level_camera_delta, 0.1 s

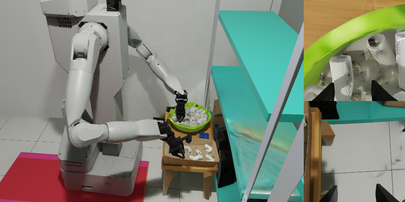R 175 1118 1096, 56 82 -8, -14 -1 -99, 39. L 206 1254 1587, -2 99 -10, 1 10 99, 38. Base. Camera 1350, 0 56 83, 100 0 0

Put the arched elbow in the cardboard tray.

R500500500500500500501 L503502498498499500501
